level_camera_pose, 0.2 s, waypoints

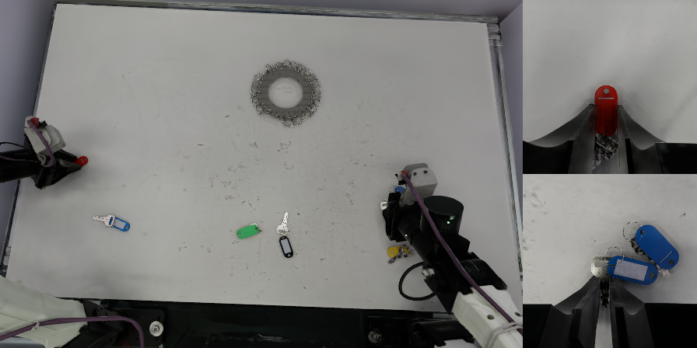R 288 748 87, -9 77 63, 99 -1 16, 8. L -420 748 200, 63 66 41, 55 -1 -84, 21. Camera 767, 1 97 22, 100 -1 0
R572687272491577563599499516008 L395687300563566541555499416021

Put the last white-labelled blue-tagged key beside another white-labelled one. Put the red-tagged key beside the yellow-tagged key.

R572684270490579561599499516000 L394684300562567540555499416000
